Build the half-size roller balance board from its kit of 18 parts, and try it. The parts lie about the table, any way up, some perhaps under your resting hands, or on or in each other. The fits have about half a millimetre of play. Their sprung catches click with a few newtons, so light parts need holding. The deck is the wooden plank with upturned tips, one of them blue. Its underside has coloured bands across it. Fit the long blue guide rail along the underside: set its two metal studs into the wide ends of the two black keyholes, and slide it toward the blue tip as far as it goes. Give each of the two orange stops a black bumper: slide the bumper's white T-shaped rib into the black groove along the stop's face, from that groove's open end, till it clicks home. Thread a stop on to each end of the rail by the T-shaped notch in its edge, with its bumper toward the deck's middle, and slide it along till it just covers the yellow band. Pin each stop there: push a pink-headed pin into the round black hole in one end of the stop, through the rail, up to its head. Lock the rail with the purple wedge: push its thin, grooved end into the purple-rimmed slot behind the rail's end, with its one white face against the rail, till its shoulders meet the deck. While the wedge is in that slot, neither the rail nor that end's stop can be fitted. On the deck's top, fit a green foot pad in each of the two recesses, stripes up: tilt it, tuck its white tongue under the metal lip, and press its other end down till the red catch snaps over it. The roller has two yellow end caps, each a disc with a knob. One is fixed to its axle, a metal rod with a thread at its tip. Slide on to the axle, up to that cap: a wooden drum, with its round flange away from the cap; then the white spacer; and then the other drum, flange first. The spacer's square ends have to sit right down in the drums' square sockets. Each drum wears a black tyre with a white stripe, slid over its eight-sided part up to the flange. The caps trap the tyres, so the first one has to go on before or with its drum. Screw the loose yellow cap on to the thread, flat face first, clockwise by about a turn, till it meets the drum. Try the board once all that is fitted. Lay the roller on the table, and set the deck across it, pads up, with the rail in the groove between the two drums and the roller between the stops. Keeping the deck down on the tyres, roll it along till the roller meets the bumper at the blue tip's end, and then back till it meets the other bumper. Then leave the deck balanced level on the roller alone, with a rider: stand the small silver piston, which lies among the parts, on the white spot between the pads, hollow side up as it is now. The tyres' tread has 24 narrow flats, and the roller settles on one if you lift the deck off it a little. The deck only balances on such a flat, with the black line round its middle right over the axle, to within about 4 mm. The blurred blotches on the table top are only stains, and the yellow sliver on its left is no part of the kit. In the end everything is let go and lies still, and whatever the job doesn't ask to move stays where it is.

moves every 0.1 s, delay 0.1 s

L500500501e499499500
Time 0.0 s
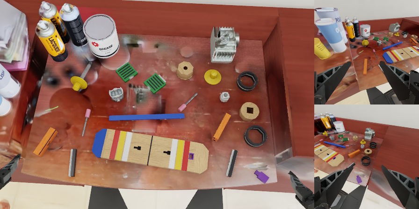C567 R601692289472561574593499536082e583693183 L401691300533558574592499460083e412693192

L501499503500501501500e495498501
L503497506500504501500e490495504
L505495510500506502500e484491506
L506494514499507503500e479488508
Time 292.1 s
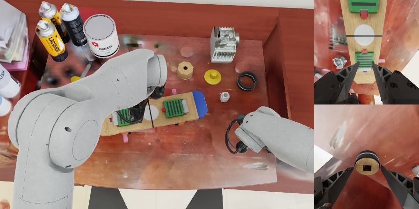C567 R587731322530593522434504575078e606619260 L482719337478597495519499402039e465605287

R499496498
R499496498 Le505499498
R499497499 Le505499498
R499497498
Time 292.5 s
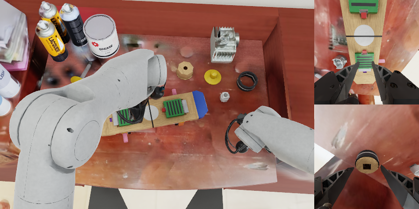C567 R587730321531593522434504575078e606619259 L482719337478597495519499402039e465604287

R499497498
R499497498
R499497498
R499497498
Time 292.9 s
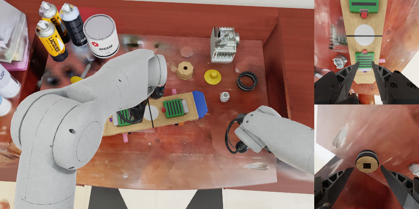C567 R586729321531593522434504575078e606618259 L482719337478597495519499402039e466604287

R499498498
R499498498
R499497498
R499497499
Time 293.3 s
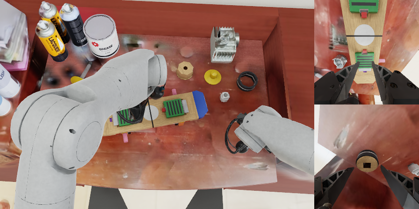C567 R586728321531593522434504575078e606618258 L482719337478597495519499402039e466604287

R499497499
R499498498
R499499499
hold
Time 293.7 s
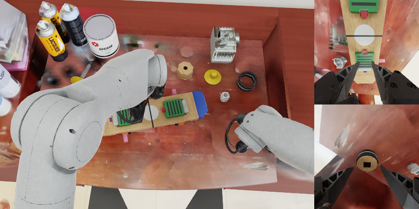C567 R586727321531593521434504575078e606617258 L482719337478597495519499402039e466604287

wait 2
L498500502500498499500e498501501
L490502508500491498500e495503503
L479504516501482496500e490507507
L467506523502475495500e484510510
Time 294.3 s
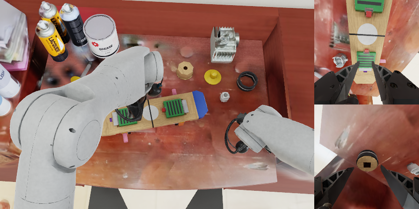C567 R586727321530593521434504575078e606617258 L480720339481598493528498404039e464605288

L457508529504470495500e481513512
L448509532504466496500e479516512
L441509531504465496500e477518513
L436508531505467497500e476519511
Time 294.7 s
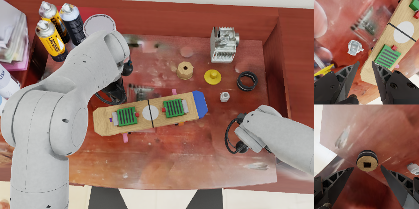C567 R586727320530593521434504575078e606617258 L460722353495600492572498430039e456611293

L434507527506469498500e477518509
L438506522506472499500e480517507
L445504516504477499500e483515506
L457503512504484500500e487513504
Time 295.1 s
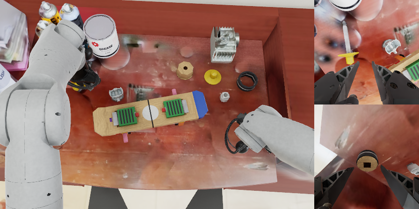C567 R586727320530593521434504575078e606617258 L437724364501600499593499464039e449617296

L473503506502490501500e492508502
L489502502500496501500e496504501
L497501501
hold
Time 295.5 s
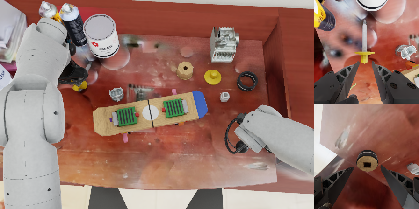C567 R586727320530593521434504575078e606617258 L431724366500600501596500473039e446620298

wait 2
L499506500
L500511501
L501513501
L501508500
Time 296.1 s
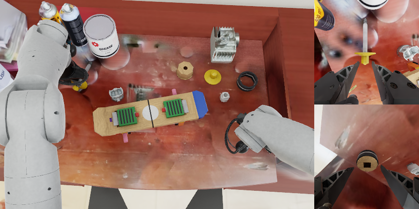C567 R586727320530593521434504575078e606617258 L431727366500600501596500473039e446622298

L501507500500501499500
L501508501
L500509500e507508503
L501509500e508508503
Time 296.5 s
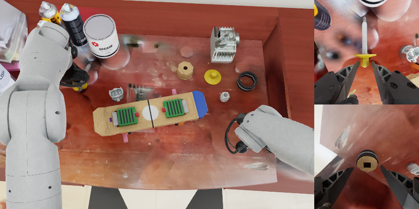C567 R586727320530593521434504575078e606617258 L431730366501600501596499472039e446624299

L499506500
L500504500
L500504501
L500503500500500501462
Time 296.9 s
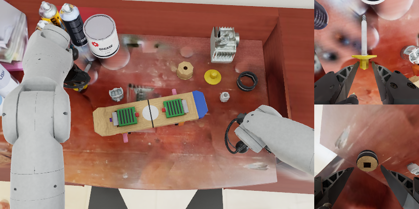C567 R586727320530593521434504575078e606617258 L431732366501600501596499472039e448626300

L500501500500500501462
L500500500500500500477
L500500500500500500479
L500500500500500500479
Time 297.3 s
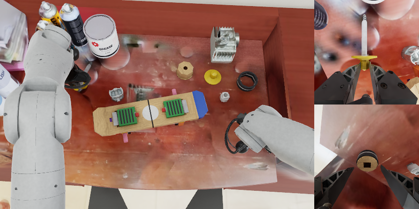C567 R586727320530593521434504575078e606617258 L431733366500600501596500472022e448626300

L500500500500500500479
L500494500
L500488500
L500484501
L500485501
L500492500
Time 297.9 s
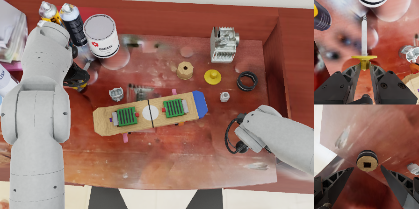C567 R586727320530593521434504575078e606617258 L431729366500600501596500472022e448624299

L500497500
hold
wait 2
L500501500500501499490e497499500
L501504497501504495490e489498498
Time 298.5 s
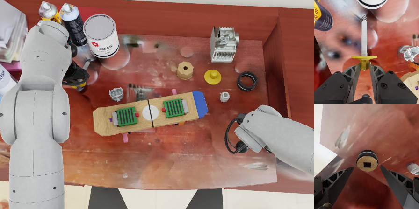C567 R586727320530593521434504575078e606617258 L431728366500600500596500471022e446622298

L504508493503507489490e478495495
L509509488505510484490e468493492
L519506486507514479490e460492488
L531499483509517476490e455493485
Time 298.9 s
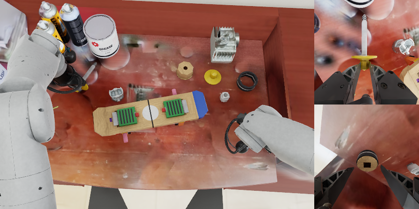C567 R586727320530593521434504575078e606617258 L435731362522597505587483454022e436621296

L541490481511519473490e454495481
L549478480513521472490e455497478
L550468480515521473490e457499476
L547461480516521475490e462501476
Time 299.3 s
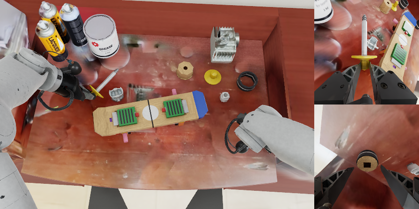C567 R586727320530593521434504575078e606617258 L451726354555583507562466429022e421619290

L539461481515519479490e469502478
L529467484513514484490e477503483
L516478490508508490490e486502489
L506490496503503496490e494501495
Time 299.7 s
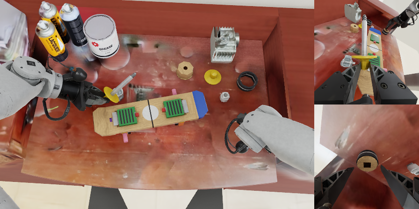C567 R586727320530593521434504575078e606617258 L466711346577563504531468410022e409619283

L502497500
hold
hold
hold
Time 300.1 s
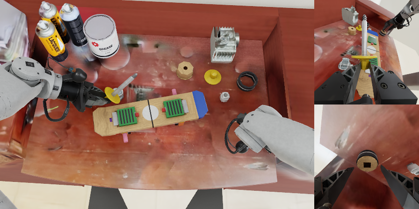C567 R586727320530593521434504575078e606617258 L466711345578563504530469410022e407620282

hold
L503502497501501499490e498502499
L512509486505504496490e492508497
L525515471509508492490e485515493
L538513458511511487490e480520489
L547501452514511483490e478523486
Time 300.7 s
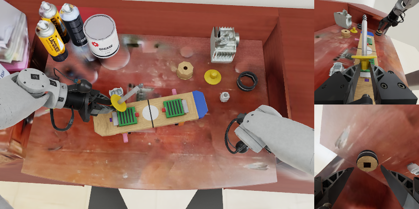C567 R586727320530593521434504575078e606617258 L475714335585553503516479404022e402624279

L549487450515509480490e478522483
L545475453514507478490e481520483
L534471462511505481490e485517486
L520480476506503488490e491511491
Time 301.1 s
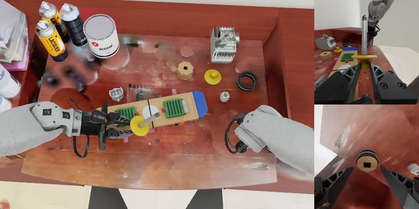C567 R586727320530593521434504575078e606617258 L493706316597526500501497400022e395631274

L507491491502501495490e496505496
L501499498
hold
hold
